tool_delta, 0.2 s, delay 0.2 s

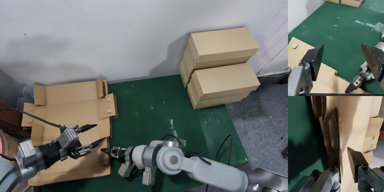R -153 784 145, -86 48 20, -50 -86 -8, 14. L -147 628 177, 69 50 53, 61 0 -79, 56. Camera 809, 1 89 45, 100 -1 0

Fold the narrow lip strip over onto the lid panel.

R499490491500501500486 L492538509502501499499
